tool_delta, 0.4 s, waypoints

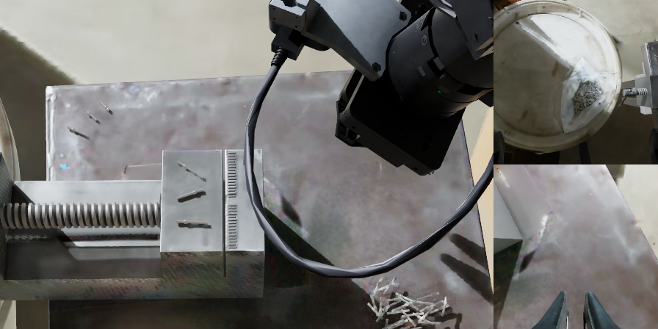R 77 643 372, -37 92 16, 42 1 91, 13. L -348 397 276, 2 87 49, 100 -1 -3, 98. Camera 707, 1 88 47, 100 -1 0

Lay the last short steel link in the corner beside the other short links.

done
